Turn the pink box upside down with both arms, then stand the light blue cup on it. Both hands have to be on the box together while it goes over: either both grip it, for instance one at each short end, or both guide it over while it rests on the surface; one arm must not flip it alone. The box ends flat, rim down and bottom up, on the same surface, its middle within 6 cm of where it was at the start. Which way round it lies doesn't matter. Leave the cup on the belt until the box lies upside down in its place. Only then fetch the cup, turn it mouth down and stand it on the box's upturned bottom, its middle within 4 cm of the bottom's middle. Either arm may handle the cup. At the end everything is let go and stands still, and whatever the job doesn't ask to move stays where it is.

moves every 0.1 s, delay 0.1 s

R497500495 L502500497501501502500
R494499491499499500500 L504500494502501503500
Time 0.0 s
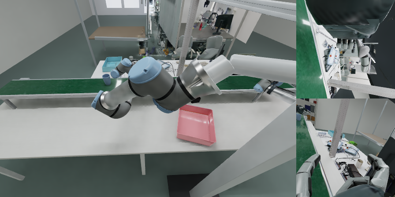C543 R766641556411502546544473586099 L477642547595492532473534590099

R486498476497498500500 L509501484506503508500
R479497464495497500500 L514501475509505512500
R467498445492495501500 L520503461513508517500
R457499430490494502500 L525504450516510522500
R448501417487492504500 L529506439519512525500
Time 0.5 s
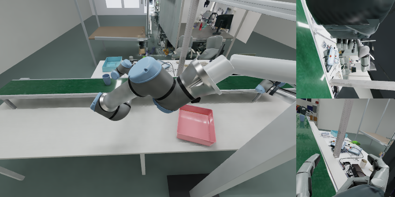C543 R760640546410504544542477588099 L481643540596501527474524594099

R441503409485490506500 L532507432520513527500
R436506405483488508500 L534508426521514527500
R434509404482487510500 L535510423522515527500
R432513404479486513500 L537512420522516526500
R430517405477486514500 L538513418521516526500
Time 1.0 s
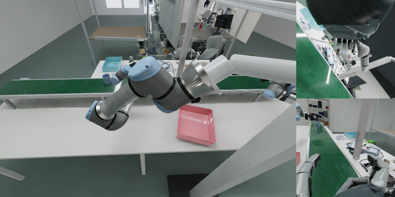C543 R745642521406505534533493594099 L490646522596522516483501599099

R429522407475486516500 L540516416521517524500
R428526408473486517500 L542518415520518523500
R428532411471486518500 L544522415519519521500
R429537412469487519500 L545525414518519520500
R430543415467487518500 L546529415516520518500
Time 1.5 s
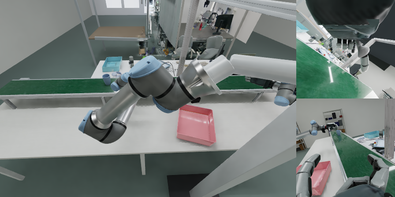C543 R725649492402497519518522596099 L503651497589544506504479598099

R430547416466488517500 L547532416514520517500
R432552418466489515500 L548537419511520515500
R433555419466489513500 L548540421509519513500
R435557418468490510500 L548545424507519512500
R436558418469490507500 L547548426505518510500
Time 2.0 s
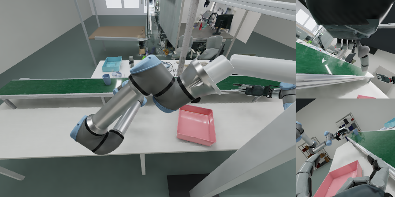C543 R703665464401486509499559581099 L519663471579560494530470590099

R438558416472490504500 L546553429502517509500
R439557415474489502500 L545557431500516508500
R440555413477488499500 L544562432497515507500
R441553410480487497500 L543565432495515507500
R443549407483486495500 L542569431494514507500
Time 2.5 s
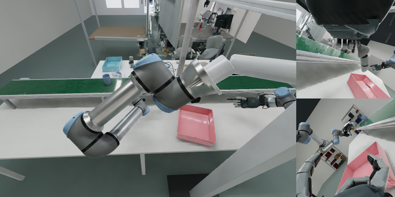C543 R687681441401485503491577563099 L532679452572567482546472584099

R444546405486485494500 L540571431492513507500
R447541404488484493500 L537572430492512507500
R450537403490484493500 L534572430491512507500
R456533414493485494500 L529566437492510506500
R461530424494486494500 L525560444493509506500
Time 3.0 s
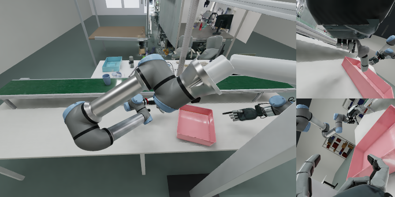C543 R671695412401492489488586549099 L545700432564569467559483579099

R470526446496490496500 L519549459495506504500
R477523465498493497500 L515539472497504503500
R485517481499496499500 L510526483498502502500
R491511490 L506516491
R495506495 L504508496
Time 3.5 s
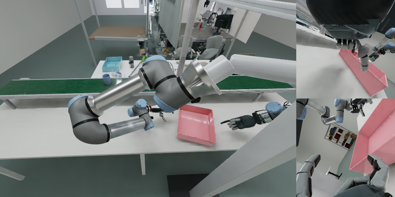C543 R664702397402495480487589544099 L551714421559570460564489576099

R497503498 L502504499
R498501499 L501502500
hold
hold
hold
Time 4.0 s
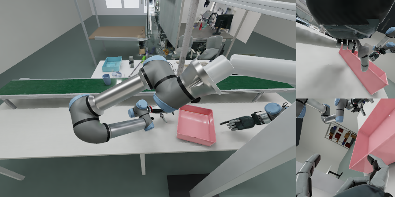C543 R663703396402495479486589544099 L552715420559570459565490576099

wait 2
R499506501 L503505499
R497512501 L505511498
R492528502 L511527495
R486542504499499499500 L517542492
R481551505 L523550490
R477554507 L527554489501500499500
R478545507 L525545490
